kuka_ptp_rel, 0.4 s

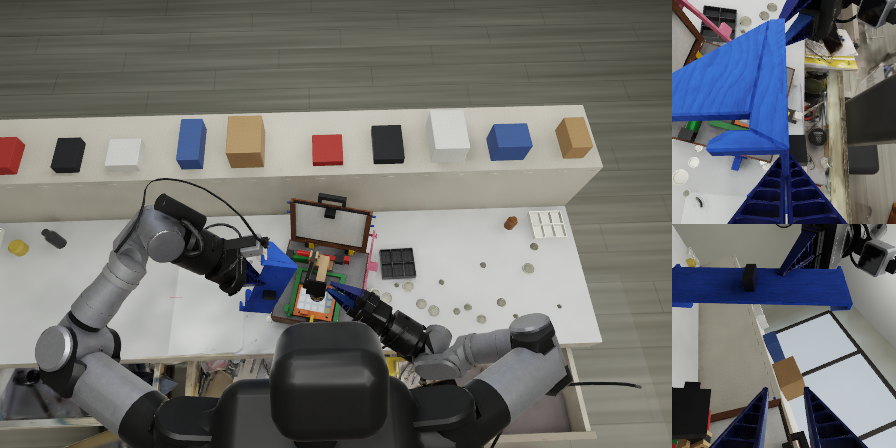R joints -50 -66 101 -114 111 58 -5, 325 -36 273, 48 86 19, 18 -30 94, 29. L joints -54 69 -24 -106 113 87 125, 331 124 326, -11 -63 -77, -98 -5 19, 4. Camera -1 -26 1341, 42 -2 -91, -4 -100 1

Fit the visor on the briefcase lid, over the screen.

R: PTP_REL {A1 0.06, A2 10.64, A3 -0.75, A4 9.19, A5 8.30, A6 0.96, A7 5.86}
R: GRIP(30.1)
L: GRIP(0.0)
